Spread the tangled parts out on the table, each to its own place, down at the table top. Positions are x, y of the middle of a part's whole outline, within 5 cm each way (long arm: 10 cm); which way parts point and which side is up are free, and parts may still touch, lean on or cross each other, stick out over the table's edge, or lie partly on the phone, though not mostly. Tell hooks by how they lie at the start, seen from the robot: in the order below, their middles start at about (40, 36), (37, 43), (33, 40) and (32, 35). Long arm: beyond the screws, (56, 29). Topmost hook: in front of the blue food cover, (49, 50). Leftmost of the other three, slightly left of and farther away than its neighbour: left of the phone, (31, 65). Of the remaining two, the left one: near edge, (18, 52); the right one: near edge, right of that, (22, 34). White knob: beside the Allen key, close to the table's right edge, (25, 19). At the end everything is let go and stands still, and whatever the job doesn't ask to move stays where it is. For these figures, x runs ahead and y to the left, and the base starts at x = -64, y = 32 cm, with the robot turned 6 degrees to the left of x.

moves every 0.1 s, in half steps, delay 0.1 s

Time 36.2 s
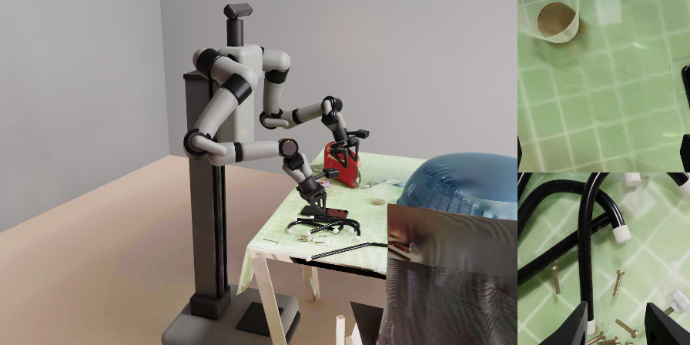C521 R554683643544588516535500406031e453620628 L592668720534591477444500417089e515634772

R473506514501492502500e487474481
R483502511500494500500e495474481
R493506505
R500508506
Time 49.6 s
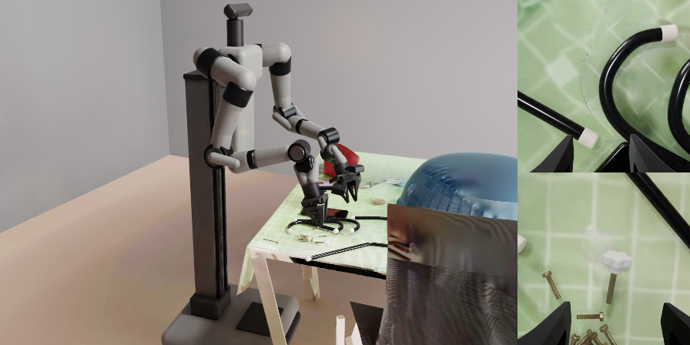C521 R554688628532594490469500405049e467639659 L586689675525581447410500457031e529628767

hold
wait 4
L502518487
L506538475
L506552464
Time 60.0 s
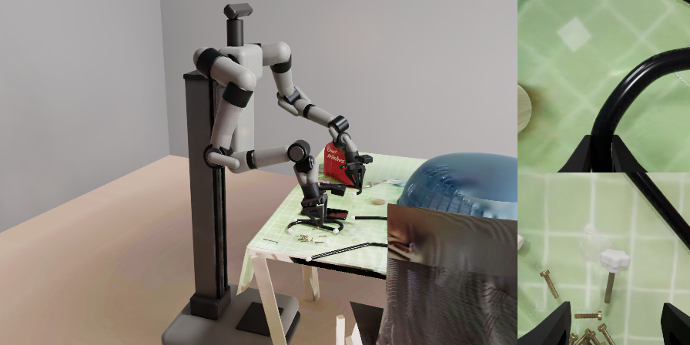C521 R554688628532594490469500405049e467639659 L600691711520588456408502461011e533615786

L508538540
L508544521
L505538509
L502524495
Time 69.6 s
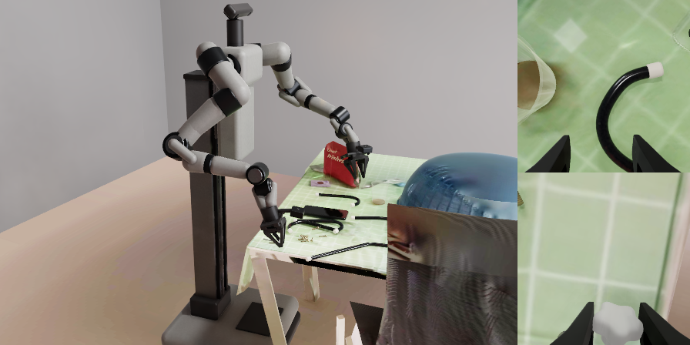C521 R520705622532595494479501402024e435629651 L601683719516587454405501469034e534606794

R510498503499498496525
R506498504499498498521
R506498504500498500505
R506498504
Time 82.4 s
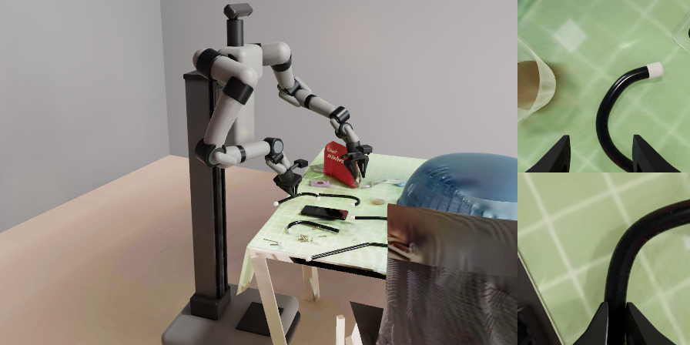C521 R537701717532589531569500428010e461634653 L601683719516587454405501469034e534606794

R503514503
R506508504
R510502503
R508504504
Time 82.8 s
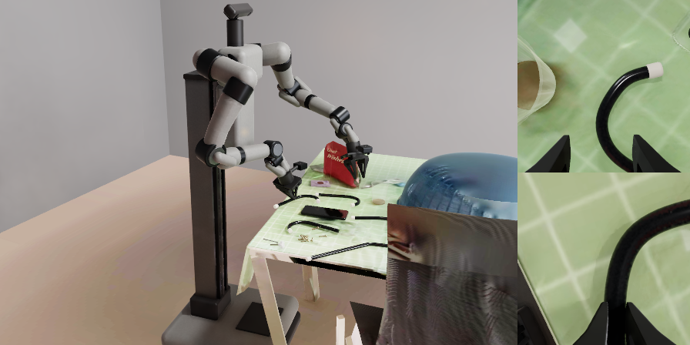C521 R537704717532589531570500429010e461634653 L601683719516587454405501469034e534606794

R508506504
R508506504e508498499
R506502504
R509496501501500497526
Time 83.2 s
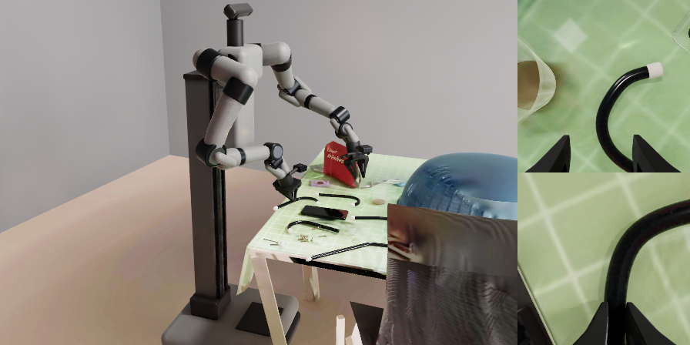C521 R537706717532589532570500428010e462634653 L601683719516587454405501469034e534606794

R507494502501500497526
R508494504502500499521
R507496502
R507496502
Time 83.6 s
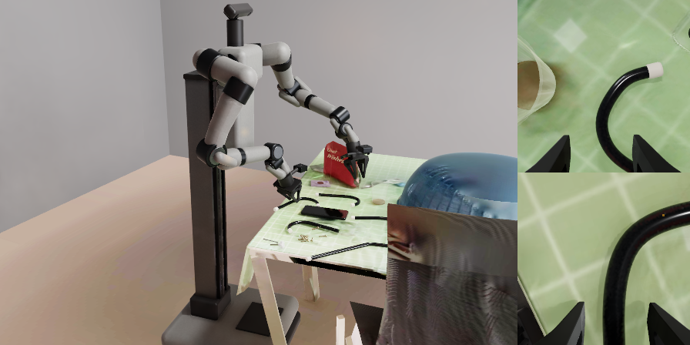C521 R537706717532589532570500428034e462634653 L601683719516587454405501469034e534606794

R505496502
R503496503
R503496501
hold
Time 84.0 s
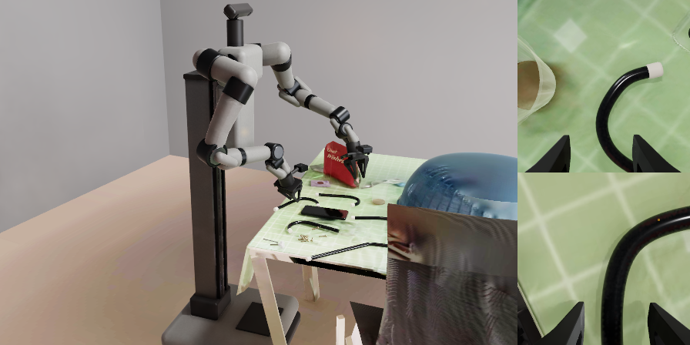C521 R538705717532589532570500428034e462634652 L601683719516587454405501469034e534606794

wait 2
R497482497
R491468493
R485440482
R471430472496496501500
R471426445492494503500
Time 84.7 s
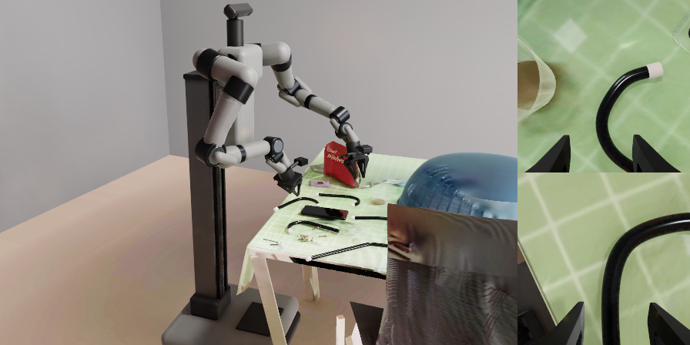C521 R536694716532588534571502429034e461631647 L601683719516587454405501469034e534606794

R472434419491494505500
R478462410491498505500
R483486413492504507500
R482496417492506507500
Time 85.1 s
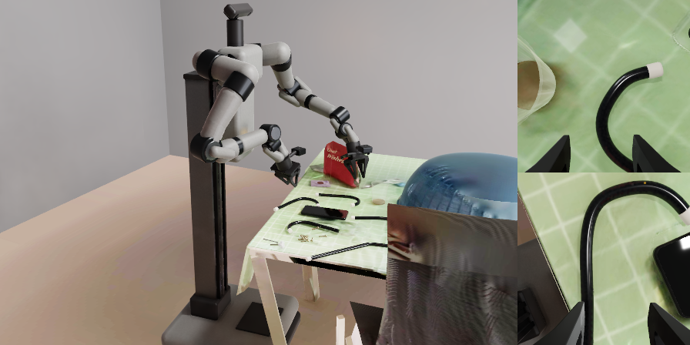C521 R534685703531590532572500430034e459625637 L601683719516587454405501469034e534606794

R484496450496502506500e499466462
R483498453496510506500e493472470
R491494433493518505500
R492492420492522503500
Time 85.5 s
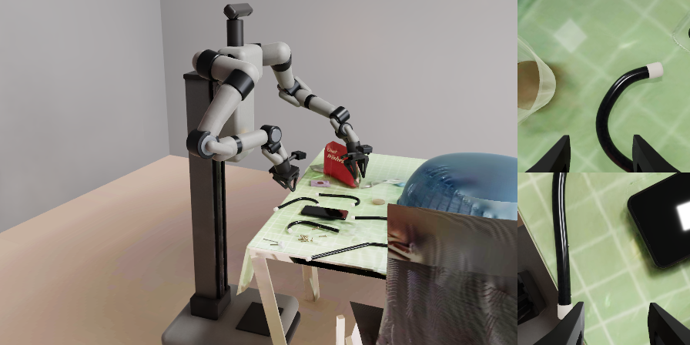C521 R532684691529592528567501426034e457619630 L601683719516587454405501469034e534606794

R480496428494526507500
R474500429495528508500
R485496435495522504500
R495502444494516502500
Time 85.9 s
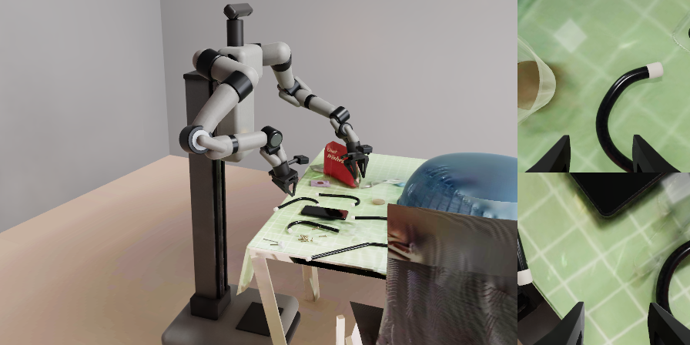C521 R530683677530593520552502415034e453615626 L601683719516587454405501469034e534606794

R495506453497514503500
R496508459497512503500
R491510469497510503500
R493508475498508501500e483502506
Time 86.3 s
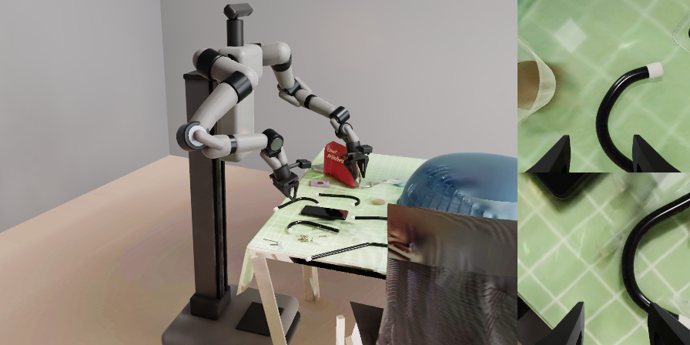C521 R531683668531594516544501410034e451612623 L601683719516587454405501469034e534606794

R491506482e484504508
R490510495
R496510499
R499514498
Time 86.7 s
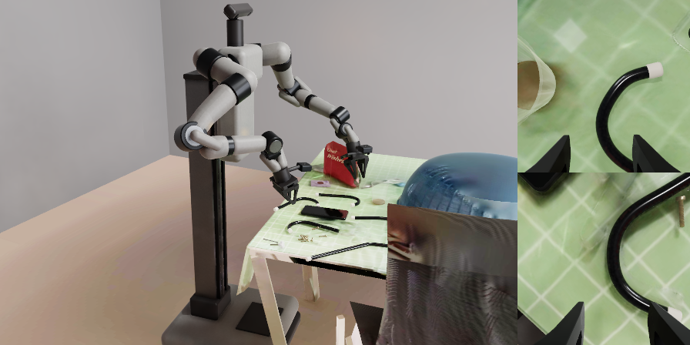C521 R531685665531594515541500409034e449613624 L601683719516587454405501469034e534606794

R501514496
R503512497e499510509
R504506501e498510511
R498504501
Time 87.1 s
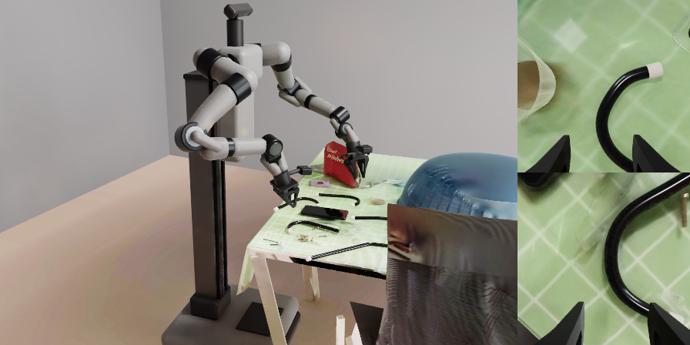C521 R531688665531594515542500409034e449613624 L601683719516587454405501469034e534606794

R495502498
R494502496
R494502496
R495502498
R495500498
hold
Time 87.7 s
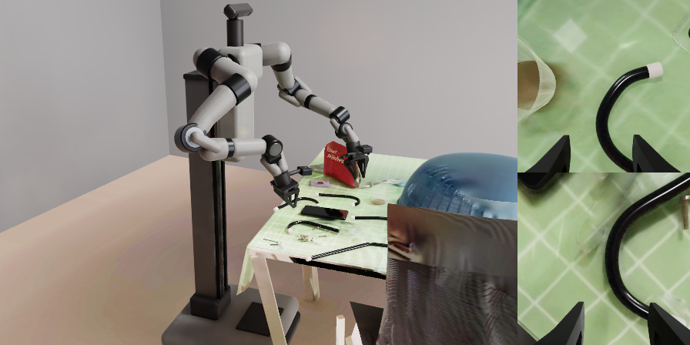C521 R531688665531594515542500409034e449614625 L601683719516587454405501469034e534606794

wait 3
R508520504
R518542508499502503500
R525556516
R537552519
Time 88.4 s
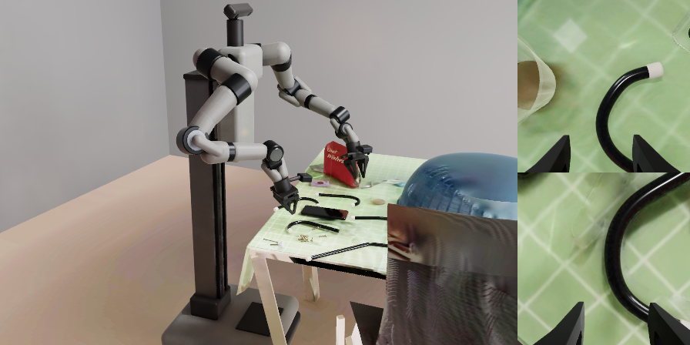C521 R531696665528595513541500409034e451617627 L601683719516587454405501469034e534606794

R528532511
R519520512
R521518511
R516518509
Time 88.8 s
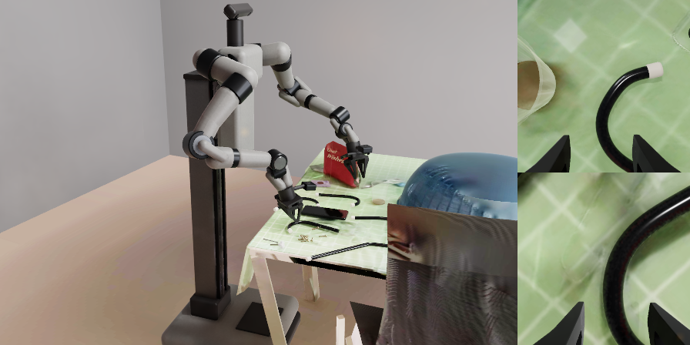C521 R535704666529595513541500409034e454621631 L601683719516587454405501469034e534606794

R512508509e501512515
R511502507e497508514
R507502508
R503500508502500499465
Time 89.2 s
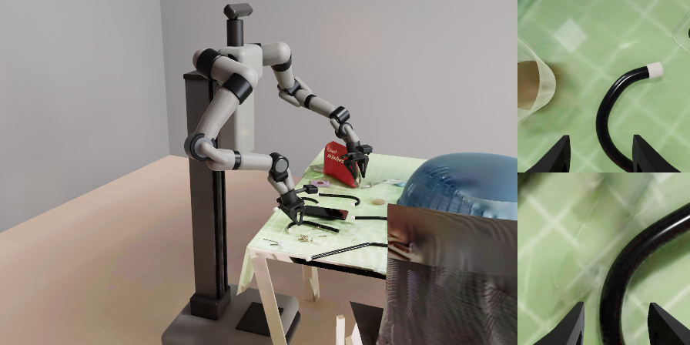C521 R537706667530595513541500409034e455623633 L601683719516587454405501469034e534606794

R503498503502500499465
R503496503502500499480
R501498504500500500489
R503498503500500500489
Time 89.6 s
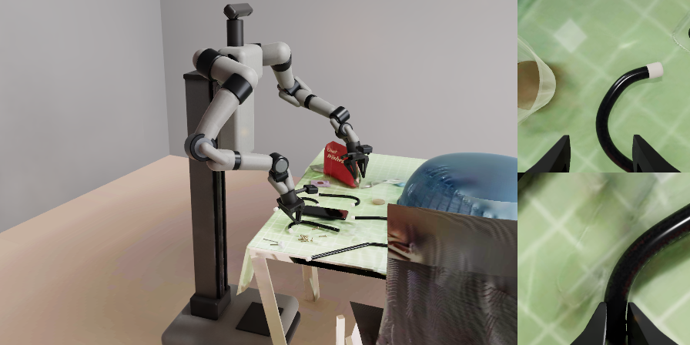C521 R537707667530595514541500409011e455624634 L601683719516587454405501469034e534606794

R503496501499500498489
R500486500
R500474500
R500454500
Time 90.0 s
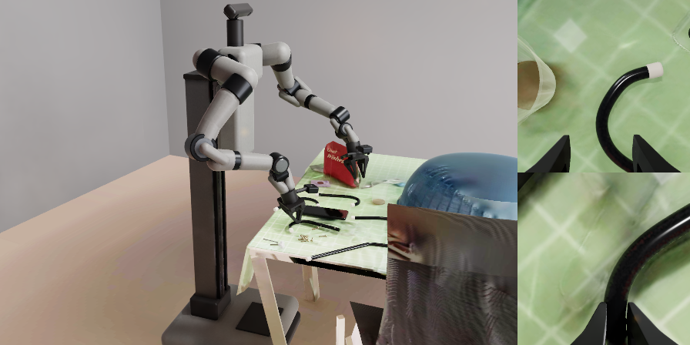C521 R537705668530594514541501409011e455624634 L601683719516587454405501469034e534606794

R499442496
R498438494
R497440497
R497466497
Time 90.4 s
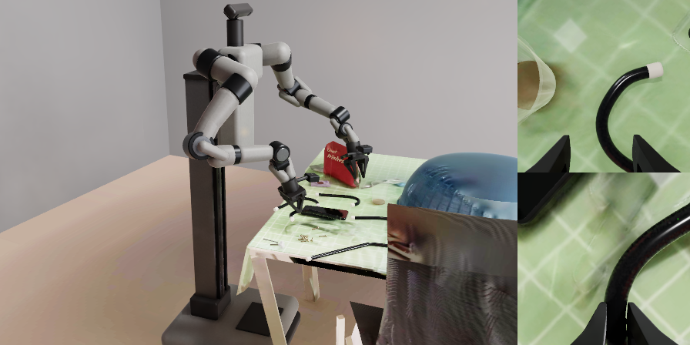C521 R538694668531594514541501409011e454622632 L601683719516587454405501469034e534606794

R497488497
R496498495
R497498497
R497498497
R497498497
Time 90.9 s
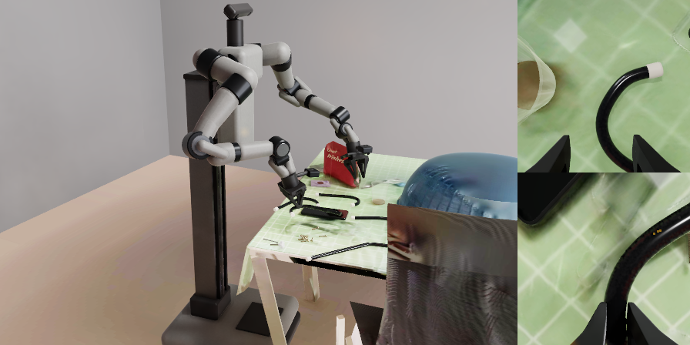C521 R538691668531594514541500409011e453622631 L601683719516587454405501469034e534606794

hold
hold
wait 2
R482498502500496500490
R462498507502492499490
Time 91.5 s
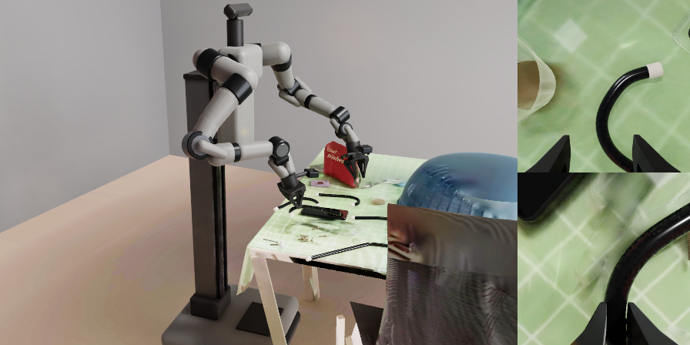C521 R536692667530595513542500409011e452620630 L601683719516587454405501469034e534606794

R441498513504484499490
R430498517504478499490
R440500516502480499490
R442516517502482499490
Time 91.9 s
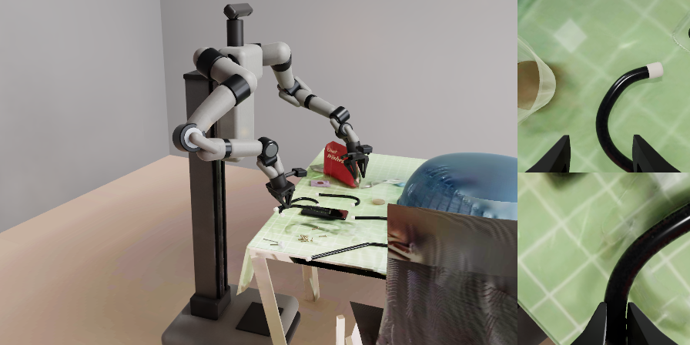C521 R526692668530594517550500414011e447613625 L601683719516587454405501469034e534606794

R449524517503482497490e499456473
R447528517504482501490e504458475
R474514499500490500490
R502512493499494496490
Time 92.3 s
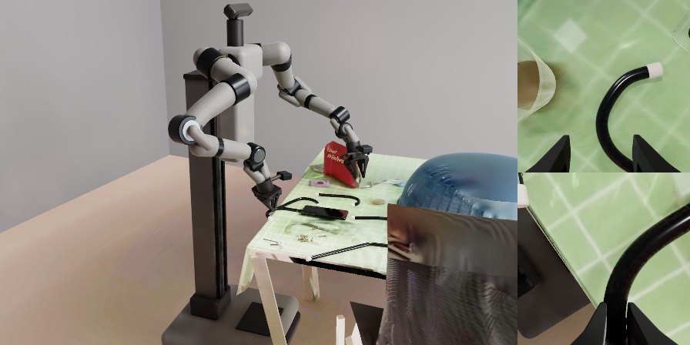C521 R514697671527594521560501420011e446606621 L601683719516587454405501469034e534606794

R501518504
R496522506
R499514515506496498490e513500500
R500506517506496498490e516494496
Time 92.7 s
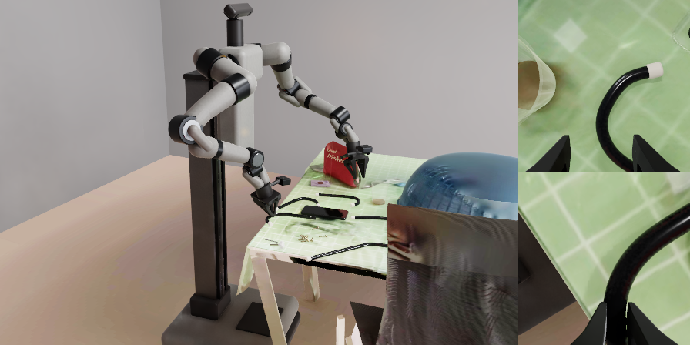C521 R514701670528594521561500421011e446606621 L601683719516587454405501469034e534606794

R507504502
R517504500
R512506509
R507504506
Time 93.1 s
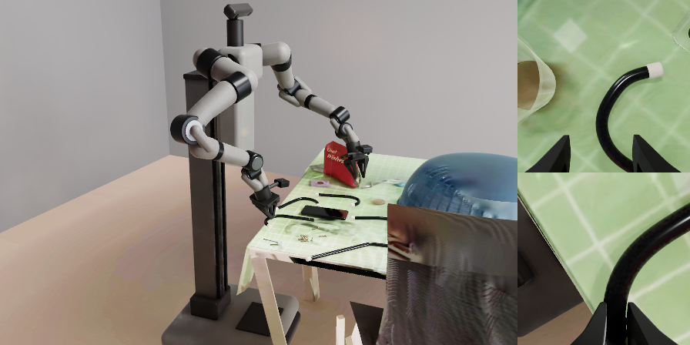C521 R513703671527594522562500421011e448606621 L601683719516587454405501469034e534606794

R507502508
R507504508
R505502509e512500498
R506500511e512496498
